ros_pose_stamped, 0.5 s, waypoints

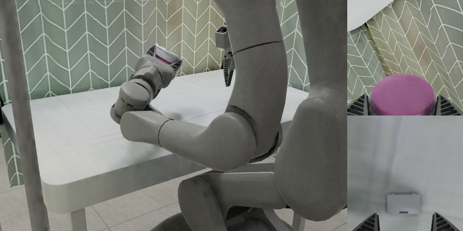R 421 -202 66, 4 -9 -100, 98 19 2, 63. L 467 50 182, 68 -72 13, 61 65 46, 80. Camera -476 648 427, 78 -52 -36, -55 -83 1
right_pose: {position: {x: 0.4208, y: -0.2025, z: 0.0665}, orientation: {x: 0.635, y: 0.771, z: -0.023, w: 0.042}}
right_gripper: {position: 0.0626}
left_pose: {position: {x: 0.4674, y: 0.0499, z: 0.1825}, orientation: {x: 0.402, y: 0.525, z: -0.124, w: 0.740}}
left_gripper: {position: 0.0797}

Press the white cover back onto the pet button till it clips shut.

right_pose: {position: {x: 0.4195, y: -0.2138, z: 0.0449}, orientation: {x: 0.642, y: 0.766, z: 0.001, w: 0.002}}
right_gripper: {position: 0.0644}
left_pose: {position: {x: 0.4674, y: 0.0499, z: 0.1823}, orientation: {x: 0.402, y: 0.525, z: -0.124, w: 0.740}}
left_gripper: {position: 0.0402}
